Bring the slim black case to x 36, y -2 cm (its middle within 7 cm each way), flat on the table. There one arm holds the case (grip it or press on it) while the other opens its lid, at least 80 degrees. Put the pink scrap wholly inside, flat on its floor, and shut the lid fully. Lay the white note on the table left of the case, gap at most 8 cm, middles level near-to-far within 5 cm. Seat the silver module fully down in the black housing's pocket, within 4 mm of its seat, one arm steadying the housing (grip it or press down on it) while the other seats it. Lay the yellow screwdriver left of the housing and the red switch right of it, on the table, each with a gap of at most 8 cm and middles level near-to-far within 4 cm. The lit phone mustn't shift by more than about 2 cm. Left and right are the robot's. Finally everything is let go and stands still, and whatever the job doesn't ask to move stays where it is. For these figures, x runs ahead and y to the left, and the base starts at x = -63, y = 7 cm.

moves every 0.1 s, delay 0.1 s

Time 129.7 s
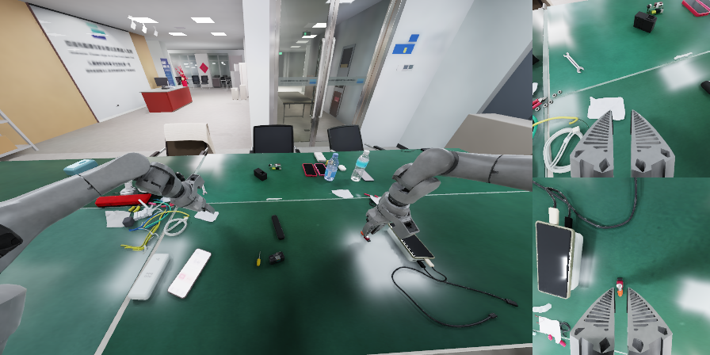C536 R615648350508598516403511479027e632535269 L431639377513590542596499472042e385539272 E500536

R502511498e499496504 L502510503500498500500
R502505509 L501513504
R502506504 L503511502e502500505
R502508498 L501510503e502500504
R502509498 L500507509501498499500
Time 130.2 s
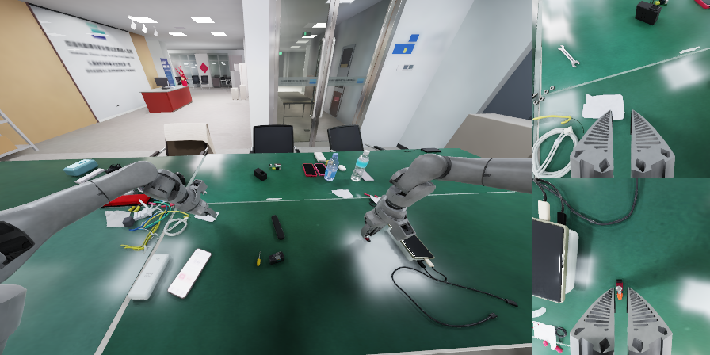C536 R615652350508599515403511479027e632534271 L431646376512591540596499473042e387541274 E500536

R502508498 L500507506
R502507497 L501509503
R502507497 L500511504501499500500
R502506497 L502511504
R502505498e499495503 L502510504
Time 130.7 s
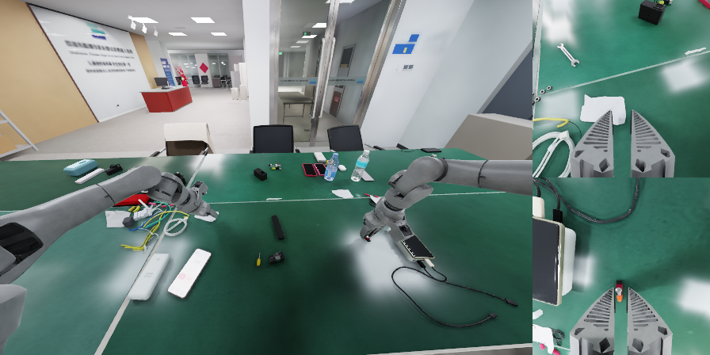C536 R615654350508599515403511479027e631535272 L431650379511590542597499476042e388543275 E500536

R502505498e500494503 L502508505
R501498504 L502507505
R501499502 L501504504
L501502504
R501502498 L500502504
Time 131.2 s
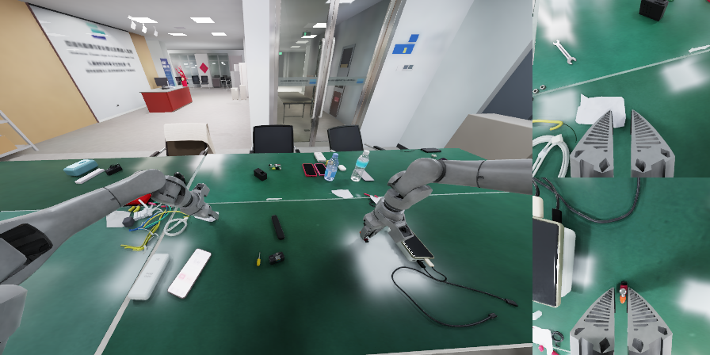C535 R615655350508599515403511479027e631534272 L432654380511590541597499476042e389545276 E500536

L501502503
L501501503
L500502503
Re500494503 L500502504
Re500493503 L500503504
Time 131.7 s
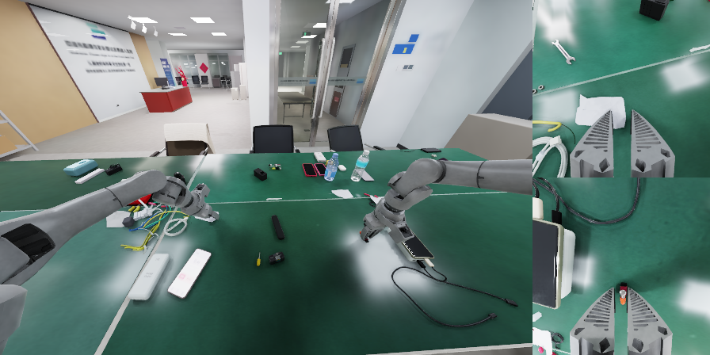C535 R615656350508599515403511479027e631534272 L432654381511590542597499476042e389545277 E500536

R500500500 L500500500 B500500500
R500500500 L500500500
R500502498
R500502498
hold
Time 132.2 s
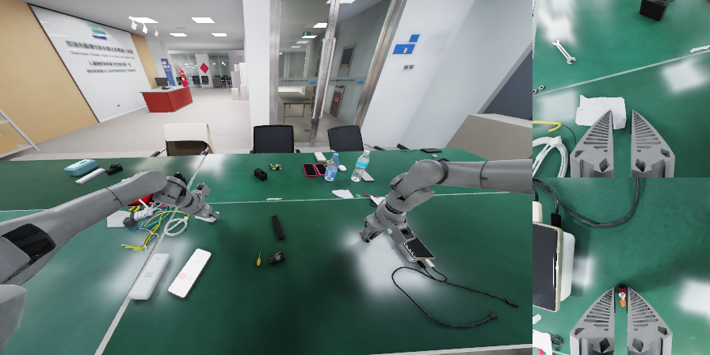C535 R616656348508599514403511479027e631532272 L432654381511590542597499476042e389545277 E500536

hold
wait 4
R501501500499500500473 L500501501500500500460
R501501500499500500473 L500501501500500500460
R500501500499500500486 L501502498499500500480
R500501499499500500486 L497502498499500501493
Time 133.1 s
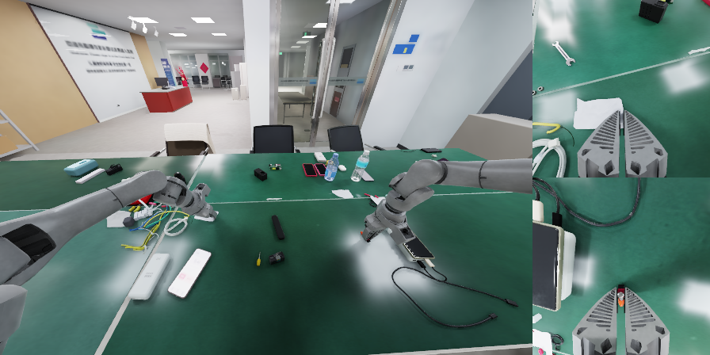C535 R616656349508599514403511479015e631532272 L433654381512590542597499476008e389546277 E500536

R500501499500501500486 L500501500499500500493
L501501501500500500493
R499499500 L501498500
R499497500 L501496500
R499492501 L500491501
